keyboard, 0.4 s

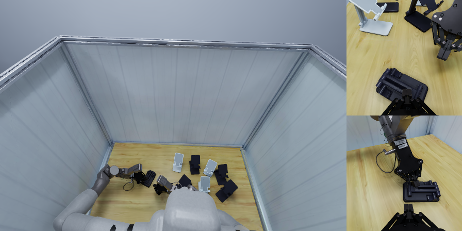R -94 1098 373, -77 52 36, 42 0 91, 0. L -158 1142 436, 78 63 6, 8 0 -100, 0. Camera 1178, 2 73 68, 100 -3 0

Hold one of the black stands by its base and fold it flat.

R> f1 L> a4 r10 w2
